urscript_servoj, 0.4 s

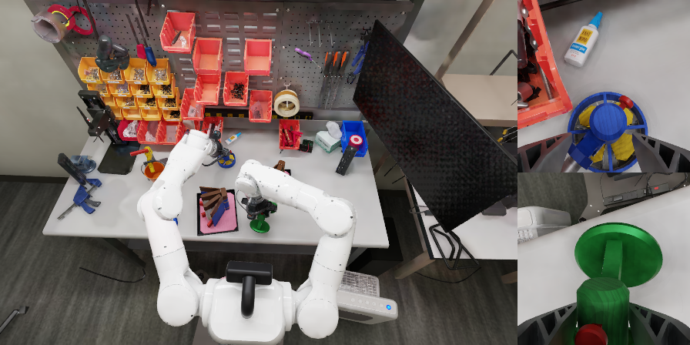R joints 38 -78 -26 -89 35 -11 87, 373 -22 126, -4 -16 -99, 26 95 -16, 34. L joints 148 69 -119 -54 -132 40 -13, 697 201 118, 53 -18 -83, -33 -94 0, 41. Camera -113 -34 1198, 54 3 -84, 7 -100 1
servoj([0.6706, -1.3629, -0.4494, -1.5455, 0.6041, -0.1918, 1.5188]) # right
rq_move(145) # right
servoj([2.5905, 1.1981, -2.0832, -0.9430, -2.3042, 0.6923, -0.2190]) # left
rq_move(122) # left

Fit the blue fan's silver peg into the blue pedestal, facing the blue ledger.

servoj([0.6786, -1.4453, -0.5138, -1.4639, 0.6871, -0.2112, 1.5145]) # right
rq_move(255) # right
servoj([2.5896, 1.1996, -2.0843, -0.9449, -2.3065, 0.6950, -0.2175]) # left
rq_move(120) # left
